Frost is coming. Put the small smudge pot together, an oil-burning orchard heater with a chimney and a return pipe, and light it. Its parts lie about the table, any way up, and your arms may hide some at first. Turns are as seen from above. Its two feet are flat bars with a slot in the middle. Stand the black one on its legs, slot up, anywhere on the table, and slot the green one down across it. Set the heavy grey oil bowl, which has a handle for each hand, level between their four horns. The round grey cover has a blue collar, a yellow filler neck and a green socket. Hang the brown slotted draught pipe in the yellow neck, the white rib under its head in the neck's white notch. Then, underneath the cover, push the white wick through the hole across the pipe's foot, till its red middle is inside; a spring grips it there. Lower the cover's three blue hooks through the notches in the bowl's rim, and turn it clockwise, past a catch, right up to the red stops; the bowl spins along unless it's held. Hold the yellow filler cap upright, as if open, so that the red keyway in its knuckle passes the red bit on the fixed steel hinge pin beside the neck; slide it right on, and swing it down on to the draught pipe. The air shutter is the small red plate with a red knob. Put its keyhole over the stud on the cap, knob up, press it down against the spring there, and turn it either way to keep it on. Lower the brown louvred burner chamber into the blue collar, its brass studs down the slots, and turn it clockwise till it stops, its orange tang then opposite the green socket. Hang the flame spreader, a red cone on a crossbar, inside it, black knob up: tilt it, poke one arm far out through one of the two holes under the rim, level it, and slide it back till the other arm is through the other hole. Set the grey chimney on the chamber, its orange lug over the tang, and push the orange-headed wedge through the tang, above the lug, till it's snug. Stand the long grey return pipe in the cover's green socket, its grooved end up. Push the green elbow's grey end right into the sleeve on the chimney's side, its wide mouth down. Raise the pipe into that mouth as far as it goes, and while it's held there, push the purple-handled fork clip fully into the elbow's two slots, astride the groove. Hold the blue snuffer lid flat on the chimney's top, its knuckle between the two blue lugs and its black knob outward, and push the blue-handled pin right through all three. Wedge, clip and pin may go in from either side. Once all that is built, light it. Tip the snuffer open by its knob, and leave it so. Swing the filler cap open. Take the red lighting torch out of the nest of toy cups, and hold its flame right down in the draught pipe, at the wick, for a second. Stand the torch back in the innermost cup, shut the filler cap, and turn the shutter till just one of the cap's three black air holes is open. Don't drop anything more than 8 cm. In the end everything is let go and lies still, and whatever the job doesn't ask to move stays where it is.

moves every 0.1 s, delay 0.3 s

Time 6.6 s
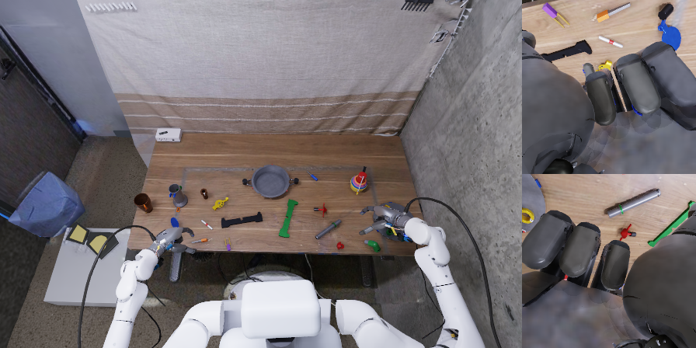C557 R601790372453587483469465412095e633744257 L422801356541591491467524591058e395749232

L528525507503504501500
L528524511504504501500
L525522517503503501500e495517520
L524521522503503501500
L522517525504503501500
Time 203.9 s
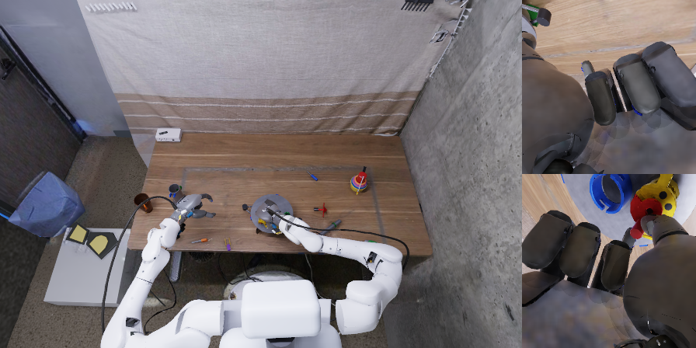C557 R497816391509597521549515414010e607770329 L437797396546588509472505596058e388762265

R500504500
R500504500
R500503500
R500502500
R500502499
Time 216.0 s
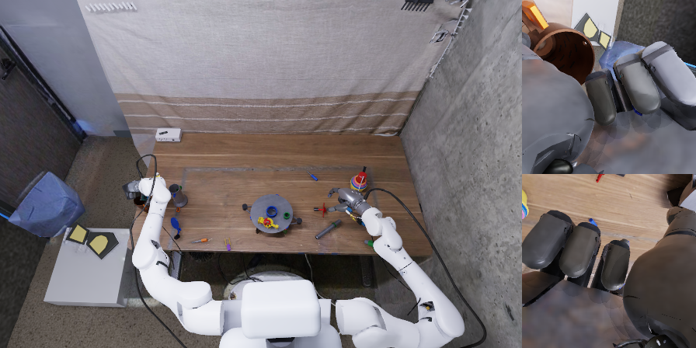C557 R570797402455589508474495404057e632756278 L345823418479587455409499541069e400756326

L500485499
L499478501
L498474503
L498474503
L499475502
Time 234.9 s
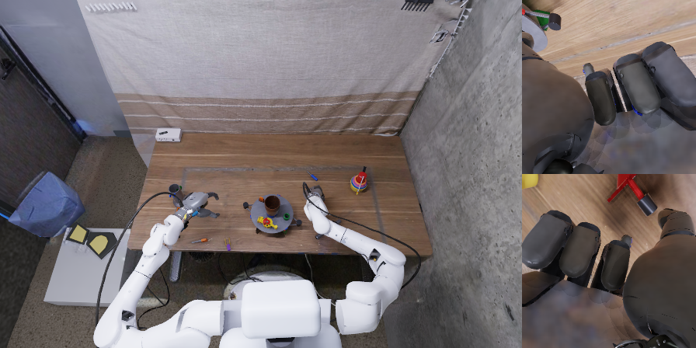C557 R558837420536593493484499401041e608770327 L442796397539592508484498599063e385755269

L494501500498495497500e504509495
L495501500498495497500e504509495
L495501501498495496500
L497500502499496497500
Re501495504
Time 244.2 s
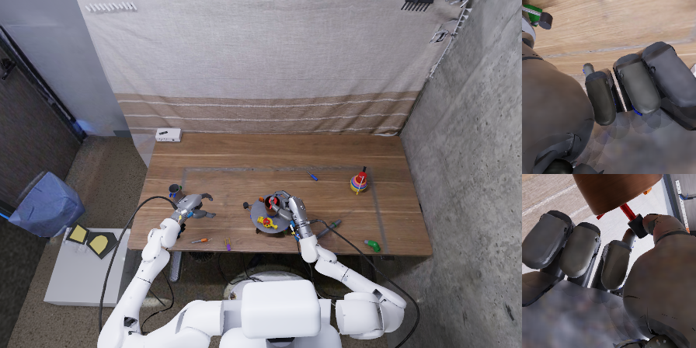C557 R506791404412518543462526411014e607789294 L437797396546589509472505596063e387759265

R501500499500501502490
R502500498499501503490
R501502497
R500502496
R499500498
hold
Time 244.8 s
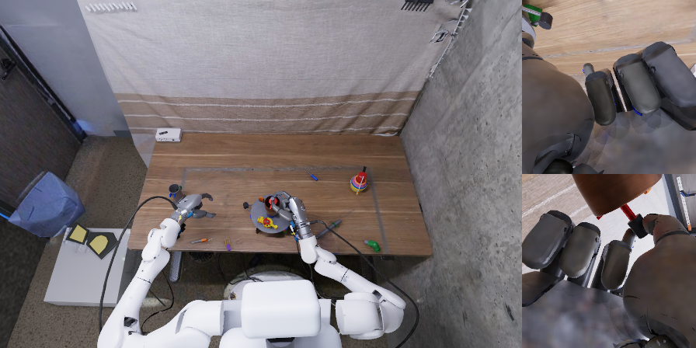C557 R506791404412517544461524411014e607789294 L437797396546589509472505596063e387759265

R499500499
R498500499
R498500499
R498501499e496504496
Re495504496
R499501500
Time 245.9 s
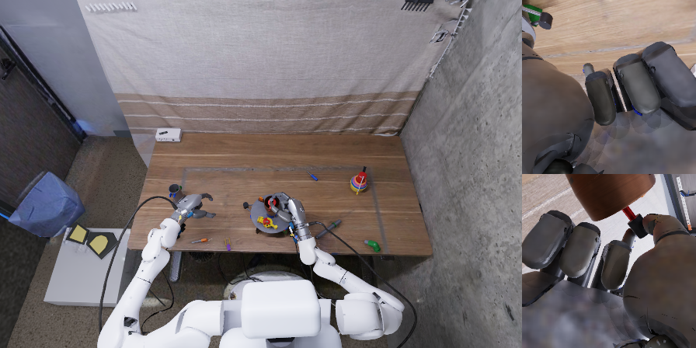C557 R505792403411516544461524411014e605790292 L437797396546589509472505596063e387759265

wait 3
R498500496
R497501493
R497501494500501500490
R498502496498501501490
R498502496496500502490
R499503498493500503490
R500502501491500504490
R501501503491499504490
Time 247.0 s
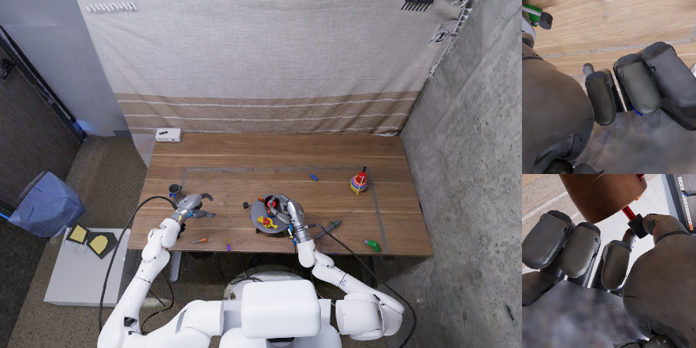C557 R504792401412517544460523411014e605791290 L437797396546589509472505596063e387759265

R501500503491499503490
R501500503491500503490
R501500503491500504490
R501499501495500502490
R500498500
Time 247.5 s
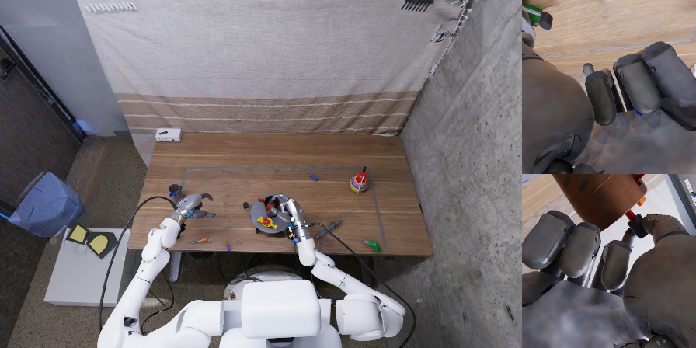C557 R505794402411518541459505409014e606791289 L437797396546589509472505596063e387759265

hold
hold
hold
R500500501501498501490
R501500502502497502490
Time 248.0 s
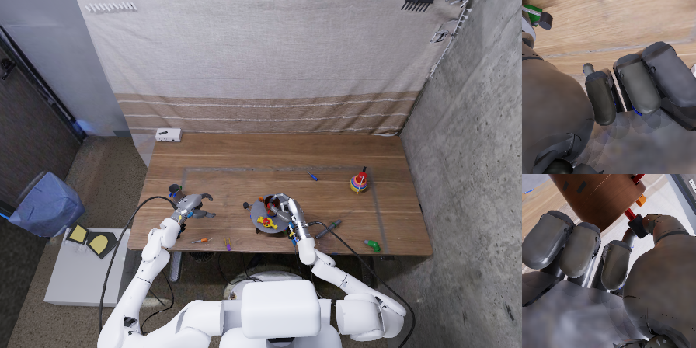C557 R505793402410519540459499409014e606790289 L437797396546589509472505596063e387759265

R502500504
R502500505
R502499504
R501499502501501500490
R501499502
R501499501500502500490
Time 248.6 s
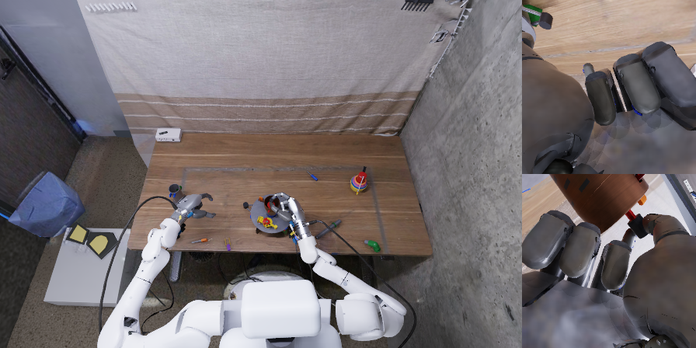C557 R505794403409517538461499408014e606790289 L437797396546589509472505596063e387759265

R502499501
R502500501500502501490
R502500501500503500490
hold
R500500499500502500490
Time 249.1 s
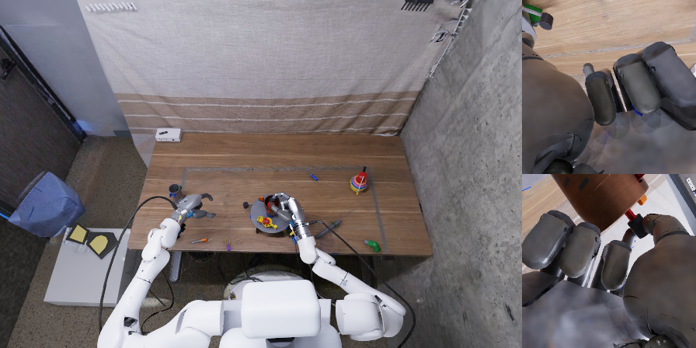C557 R505793404410517540459500409014e606791289 L437797396546589509472505596063e387759265

hold
R500500500
R500500502500499500490
hold
hold
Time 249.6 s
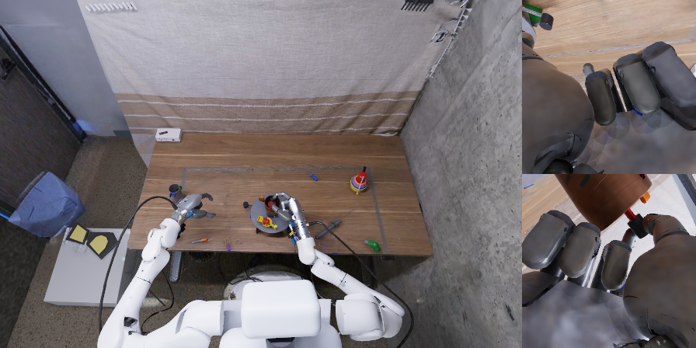C557 R506793404411517543457500410014e605791289 L437797396546589509472505596063e387759265

hold
hold
R501502501
R501503502
R501502501
hold
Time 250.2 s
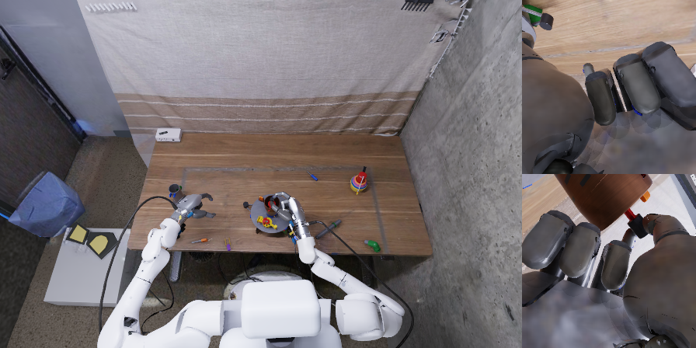C557 R506793404411517542457500409014e605791289 L437797396546589509472505596063e387759265

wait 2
R500501500500500500522 L493509509496499504511
R500501500500500500522 L487519519492497508511
R500501500500500500515 L485520522492496509505
L486520522492497510505
L485522523490497511500e500496540
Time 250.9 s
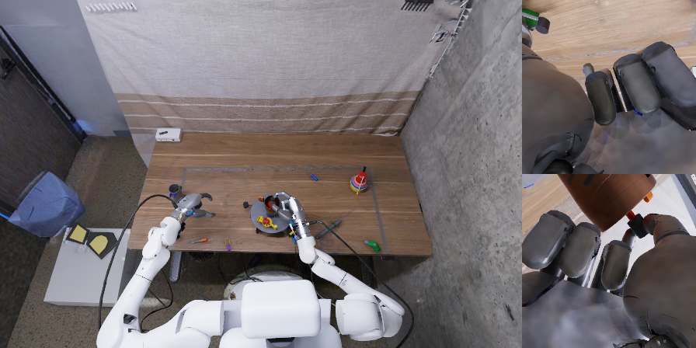C557 R506794405411517542457500410021e605791289 L436800398542590506470508595068e386758269

L487516520492498509500e504507532
R511498494 L489512523494497509500
R523495489 L485515525492497512500
R520496491 L490511518494498509500
R523497494498499495514 L490507519496498509500e510511527
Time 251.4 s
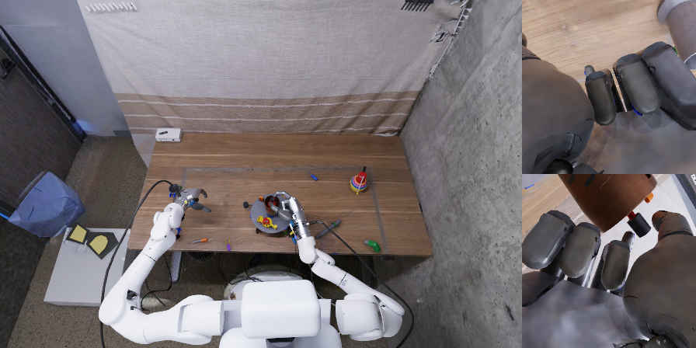C557 R507794404411517542457500409030e606790289 L428811408526596493463517591074e384754286

R531498494496498491514 L484511520494498512500e513512531
R528496496498499492506 L490509517495498508500
R526497498497498490511 L486506518496497509500
R532502499493497486510 L478508520495497514500
R526498501496498489505 L485506516496498510500
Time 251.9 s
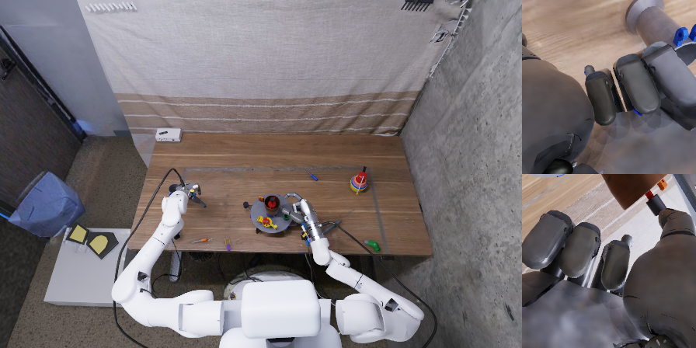C557 R520793401412525540459500409042e618780285 L419817417507598482455520587074e388758301

R523495500497497489508 L485502516497497509500
R529501499494497487508 L475501517497496513500
R526498501497498488500e512471496 L481500514497497510500
R523497501497497489500e508476493 L481497514498497510500
R530501500495498488500 L474494516498496513500
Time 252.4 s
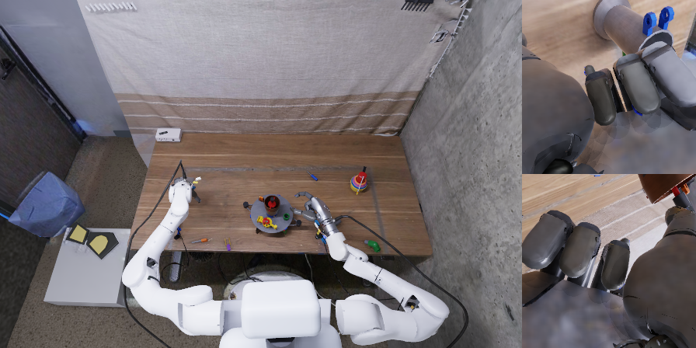C557 R533795401417546532463498407056e630763286 L408820424488596474446516583074e393759313

R528499503497499488500 L479494513498497511500
R525499502496498488500e502489489 L479492513499497510500
R528501500494497488500e499502482 L474490514499496512500
R530498503496499490500 L475490512499495511500
R531497503496499489500 L489494507500498506500
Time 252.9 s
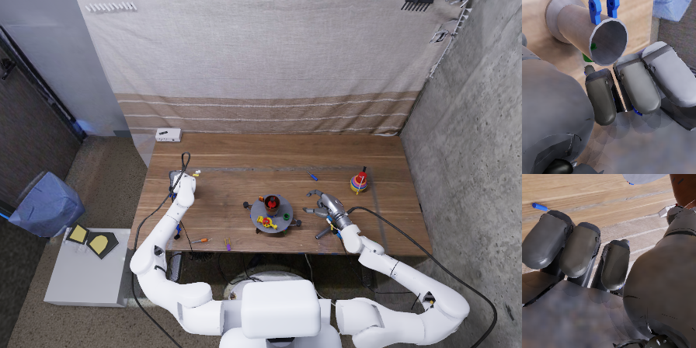C557 R546796401427564524467499406057e635746285 L396818431471591469439507579074e398757322

R530499502495498488500e499504491 L499499502
R527498503496499489500e498508493
R515496503499500495500
R512497502499499496500
R513500500498499495500 Le499495502
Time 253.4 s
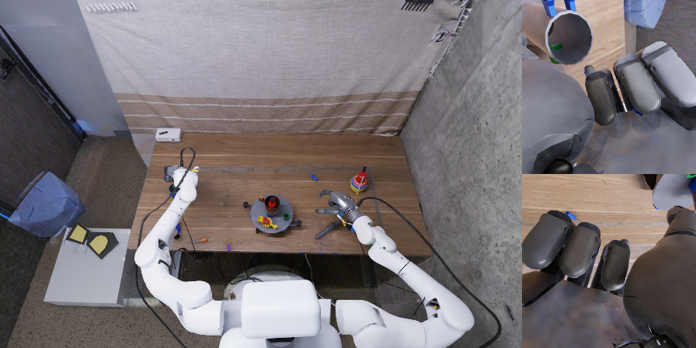C557 R559798401442580514471496404057e635746279 L389815434462587467435500576074e401756327

R514500501498499494500e498507499 Le498495502
R511500501498499495500e498510499
R508499502498500498500
R508499501499500497500
R509499501499500497500
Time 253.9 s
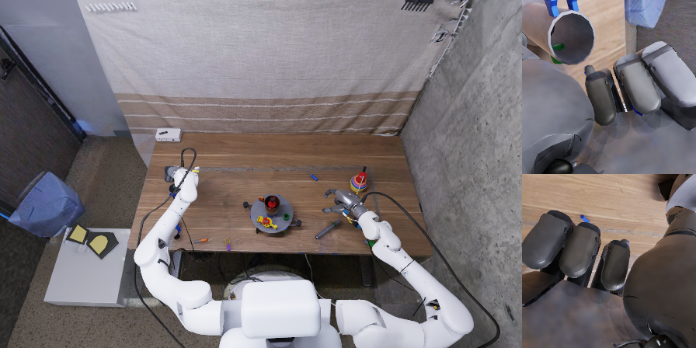C557 R566797401450586510473495404057e634748278 L389815434462586467435500576074e401755327

R508500501499499497500e498507500
R507500501499499497500e498510500
R502499501
hold
hold
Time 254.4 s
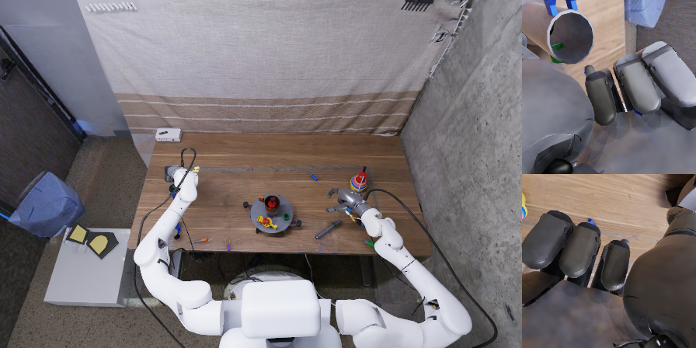C557 R570798401454589508474495404057e634750278 L389815434462586467435500576074e400755327

hold
L495508496
L491516493
L490520490
L492518490
L493514493500500499496
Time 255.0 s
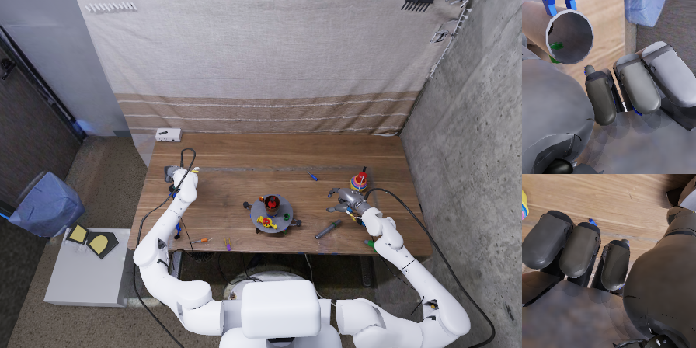C557 R570797402455589507474495404057e634751279 L388816434462587468436499577074e400755327

L495512494
L497507496499499500460
L499504498499499500460
L500502499500500500460
L500502499500500500460
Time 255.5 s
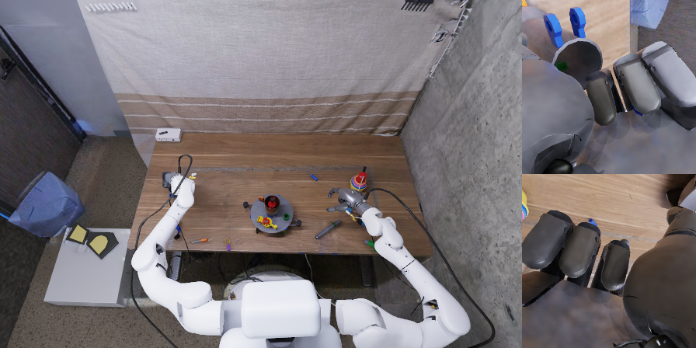C557 R570797402455589507474495404058e634751279 L385823431462587468436500576062e399757323

L500502499500500500460
L500492499
L500482499
L499473501
L499468504
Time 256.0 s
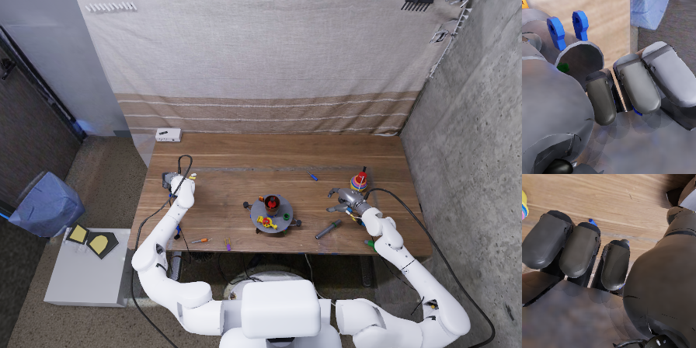C557 R570797402455589507474495404058e634751279 L385823431462587468435500576051e398757323

L499468504
L499469504
L499479504
L499489503
L499496502
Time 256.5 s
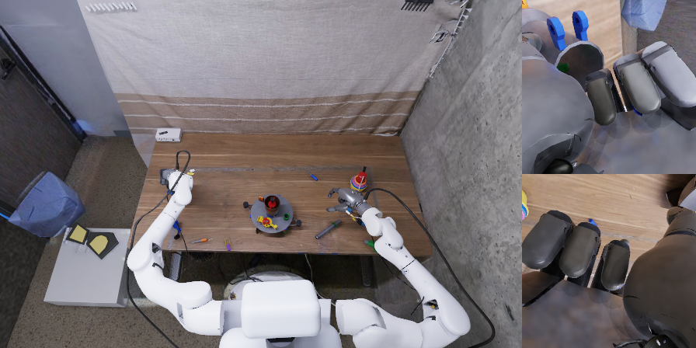C557 R570797402455589507474495404058e634751279 L385813430463586467435501576051e396753323

L499496501
L499496501
L499497502
L499497502
L499498501
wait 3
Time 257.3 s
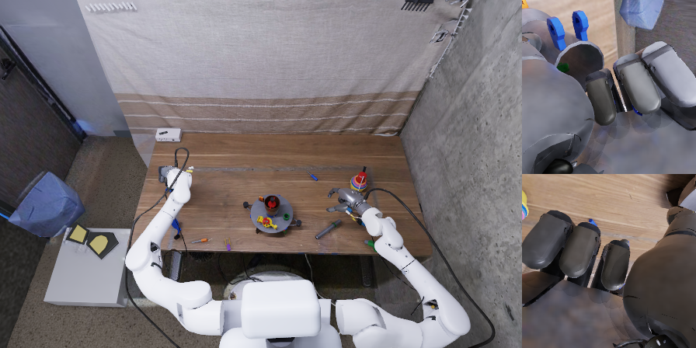C557 R570797402455589507474495404058e634751279 L385809430462587467435501576051e396752323

L513493505499505500490
L525486510499510499490
L532481513500512498490
L522487508500507498490
L522487508500507498490
L528486508499510498490
L534482511500512498490
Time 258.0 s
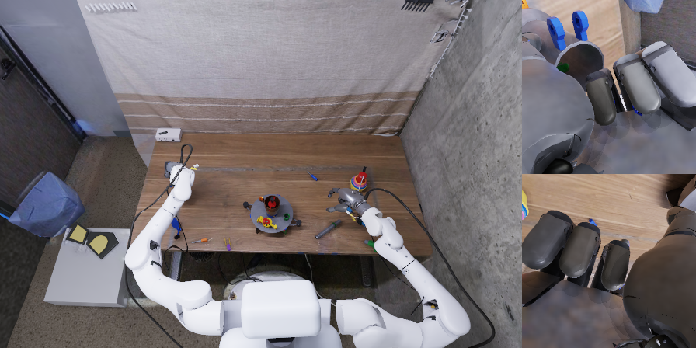C557 R570797402455589507474495404058e634751279 L393804434460587471445502583051e396750324

L522487508500507499490
L522487507500507499490
L528485506500510499490e500489506
L534482507500512498490e501487507
L520487505500508500490
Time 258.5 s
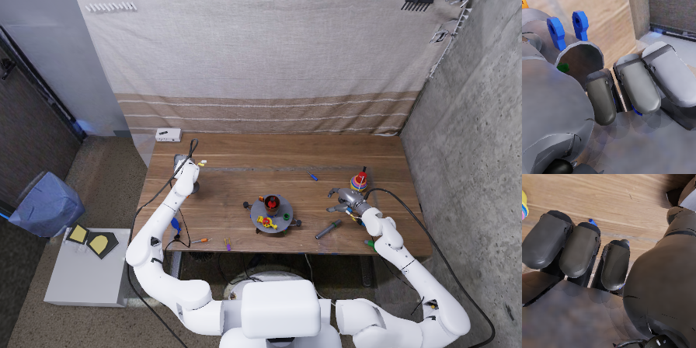C557 R570797402455589507474495404058e634751279 L404798438458588477457503590051e397747327

L520488504500508500490
L529487504499510499490
L536483505500512498490
L523488504500508499490
L523488502500508499490
